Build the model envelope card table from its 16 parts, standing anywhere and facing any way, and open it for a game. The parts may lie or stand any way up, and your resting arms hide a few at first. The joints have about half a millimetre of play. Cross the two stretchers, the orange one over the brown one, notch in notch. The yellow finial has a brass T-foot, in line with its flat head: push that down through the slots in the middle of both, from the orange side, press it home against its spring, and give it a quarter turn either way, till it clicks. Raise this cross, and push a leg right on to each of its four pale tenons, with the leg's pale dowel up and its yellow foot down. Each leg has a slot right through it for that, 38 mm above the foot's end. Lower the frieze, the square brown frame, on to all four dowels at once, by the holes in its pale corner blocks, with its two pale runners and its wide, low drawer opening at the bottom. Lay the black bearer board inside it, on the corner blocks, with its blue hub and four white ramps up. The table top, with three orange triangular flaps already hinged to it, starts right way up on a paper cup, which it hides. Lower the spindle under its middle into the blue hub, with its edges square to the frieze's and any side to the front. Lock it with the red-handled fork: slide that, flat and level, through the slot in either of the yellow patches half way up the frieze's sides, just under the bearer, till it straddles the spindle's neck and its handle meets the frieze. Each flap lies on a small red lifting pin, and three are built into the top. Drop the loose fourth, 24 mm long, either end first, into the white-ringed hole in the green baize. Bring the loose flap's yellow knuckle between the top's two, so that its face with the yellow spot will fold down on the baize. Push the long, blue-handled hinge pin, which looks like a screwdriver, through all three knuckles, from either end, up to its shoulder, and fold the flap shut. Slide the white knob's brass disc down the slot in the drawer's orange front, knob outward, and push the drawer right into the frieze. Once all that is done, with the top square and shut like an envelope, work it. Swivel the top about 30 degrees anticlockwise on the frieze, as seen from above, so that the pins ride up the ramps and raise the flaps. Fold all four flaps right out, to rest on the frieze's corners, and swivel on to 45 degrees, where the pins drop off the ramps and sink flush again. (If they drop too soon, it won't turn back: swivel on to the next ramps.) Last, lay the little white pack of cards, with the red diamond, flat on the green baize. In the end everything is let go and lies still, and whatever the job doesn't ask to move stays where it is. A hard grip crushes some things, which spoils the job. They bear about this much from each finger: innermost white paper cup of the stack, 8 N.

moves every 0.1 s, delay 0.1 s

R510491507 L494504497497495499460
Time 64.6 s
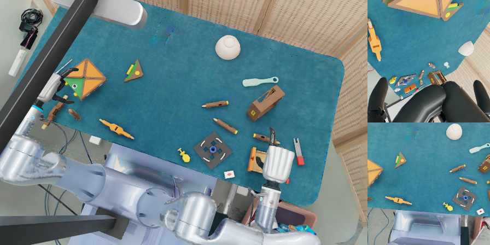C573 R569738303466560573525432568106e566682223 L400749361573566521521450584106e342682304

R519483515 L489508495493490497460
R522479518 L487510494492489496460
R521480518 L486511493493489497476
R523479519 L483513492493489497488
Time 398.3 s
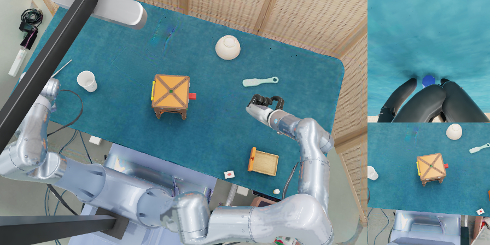C573 R573718339567539563449586501000e558641243 L346806393538580546424499565013e396705341

L501500500501500500490
L502500500501500500490
L501500500500500500490
hold
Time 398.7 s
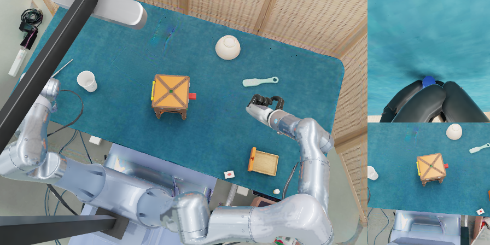C573 R573718339567539563449586501000e558641243 L346806393538580547424499564014e396705341

hold
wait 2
R492503503501506506518 L500488500
R484506505502511512518 L500477500
R478508506503511513513 L505468500499500497490
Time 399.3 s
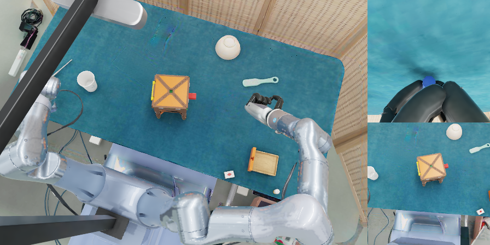C573 R571719340569544558442581507012e558641243 L346802392538580547423499564014e397700342

R478508507503510512500 L511466496498499493490
R482506506502508509500 L510471496498499493490
R482505506502508509500 L515476493497498491490
R479506507502509510500 L522478487495497488490
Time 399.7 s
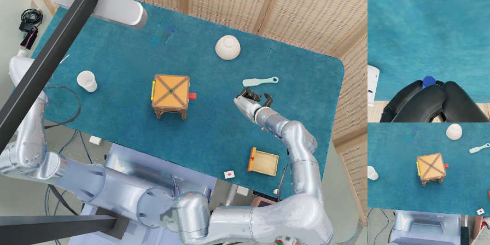C573 R563722342569552550433572518013e559642244 L350790389545577545422510562014e396685346

R480506506502508509500 L521481488496498489490
R480507506502508509500 L522483488496498489490
R479508506502509510500 L525484484495497488490
R480507506501507509500 L523485486496497489490
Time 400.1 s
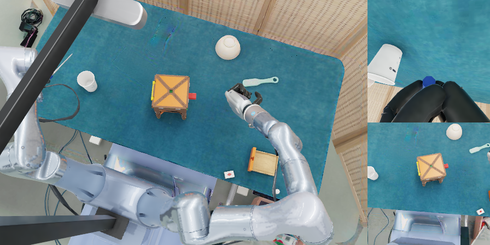C573 R556724345567560543427561530013e559643245 L360783383556572542423527557014e393671345

R480507506501508509500 L523485486496497489490
R478508507502509510500 L526486483495496488490
R479508506502508509500 L524488485496497489490
R479508506502508509500 L524489485496497488490
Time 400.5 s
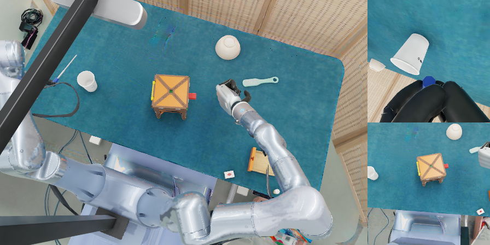C573 R548727347564568536423551540013e561646249 L370778377565565541425542551014e390659342

R478508506502509510500 L526489482495497487490
R478508505501508509500 L524490482496497489490
R479508506501508509500 L524491483496497489490
R478509507502509510500 L527492481495496488490
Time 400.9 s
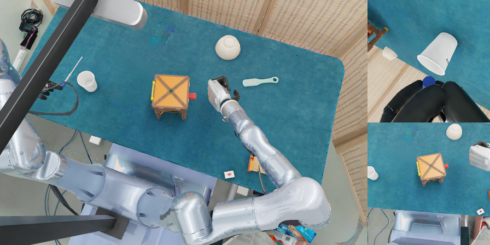C573 R540730350558575530423539551013e562650254 L380774370573555540432557545014e385651338

R479509506502508510500 L524493482495497489490
R479510507502508510500 L525494482496497489490
R478509509502509510500 L527494481496496488490
R479508509502508509500 L525495481495497489490
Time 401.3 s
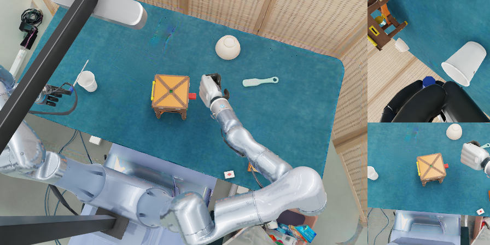C573 R532733353551582525426527562013e564656260 L392771362579545541440571538014e379647334

R479510509501508509500 L524496482495497489490
R479512510501509510500 L527497481495497488490
R479511509501508510500 L526498480495497489490
R478511508502509510500 L526499481496497488490
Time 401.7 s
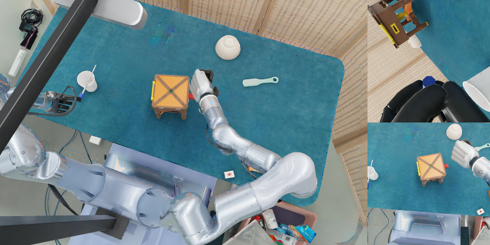C573 R525738357542588521431516571013e563665269 L402770355584535542451582530014e373647331

R476511508502510511500 L528500481495496487490
R477510506502508509500 L524501483495497489490
R477509504502508509500e492535518 L525503483495497489490
R475510504502510511500e489539518 L529505482495496487490
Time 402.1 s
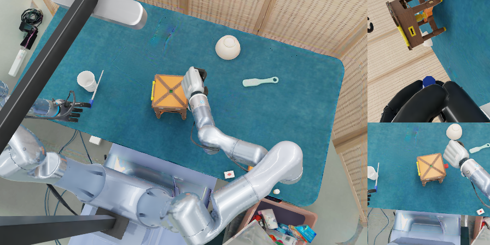C573 R517742359533592519440505580013e561677277 L413770348587523544464590523014e367652329

R478509502502508510500 L524505485496498489490
R480509502502508509500 L523505486496498489490
R479511503502509511500 L526507484495496488490
R480511503501508509500 L525507483495497489490
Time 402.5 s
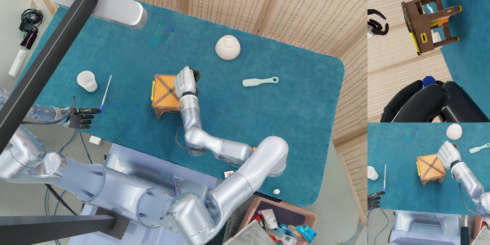C573 R508746360521596518450494587013e556691283 L424772342588511547479597516014e360661328

R482512504501508509500 L525506484496497489490
R482513506502509510500 L527506483495496488490
R482514505502509509500 L528507481495497488490
R484516505502509509500 L527503482496497489490
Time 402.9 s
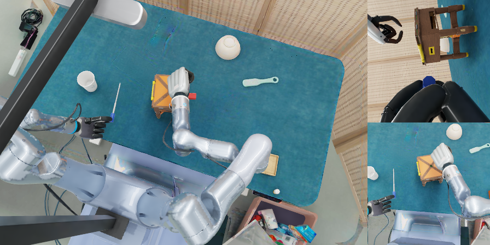C573 R502751362511598518462487592013e549702286 L435774335586501550494599509014e355674326

R485518504502508509500 L529500481496497489490
R487521503501508509500e481521502 L531498479495497488490
R493521501500505505500e488513501 L531496479495497489490e493534485
R498518500 L529494480496496490490
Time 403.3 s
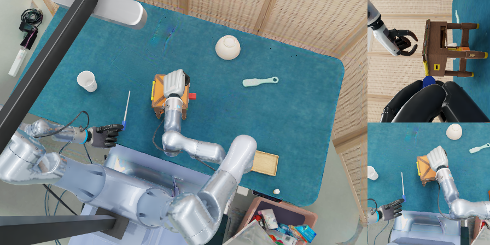C573 R497758363501598520474481595013e542711287 L447773327584490553509600504014e352687322

R500517500 L528493481495495490490
R501512499 L518495488497498493490
R501507499 L515493490498499495490
R500504500 L514491491498498495490
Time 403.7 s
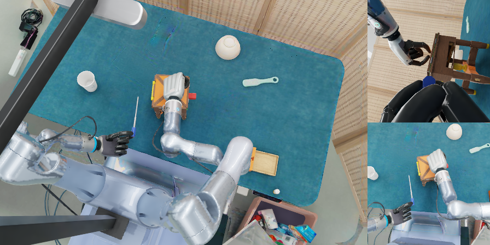C573 R497762363502598520474481595013e541713287 L455770322581484557519598500014e352696318

R499505500 L515490488498498495490
R499504499 L511493491499499497490
R500503499 L508495493499500498490
R500503500 L508498495
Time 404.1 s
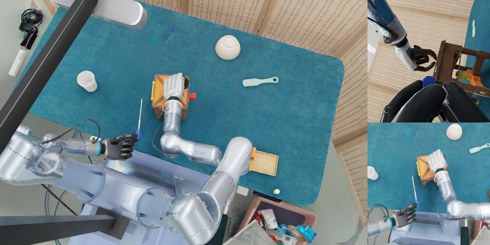C573 R497764363502598520474481595013e541713286 L460767318579481559524597498014e353700317

R500503500 L508500496
R500502499 L508500496
R500502499 L507501496
R500502499 L507501496
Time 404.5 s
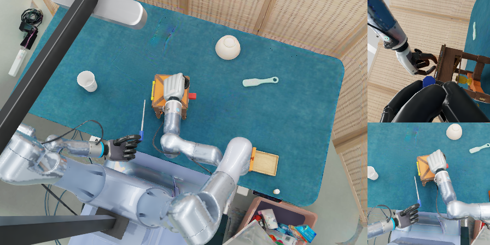C573 R497764364502598520474481595013e541713287 L463767317579481559525597498014e355703318

R499503499e499496504 L506500496
R500503499e499496504 L504500497
R500503499 L502500498
R500503499
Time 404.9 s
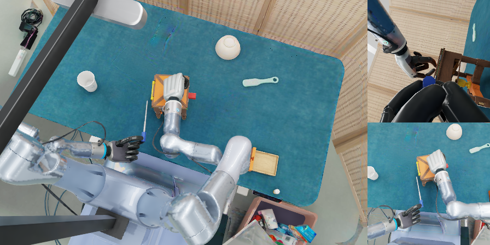C573 R497764364502598521474480594014e540713287 L465767316579481559525597498014e356704319

R500503498
R500503498
R500503498
R500503498
R500503498
R500503498
R500503498
R500503498
R500503498
R500503498
R500503498
R500503498 L503501501499499500490
R500503498 L506502502
R500503498 L507502502499500499490
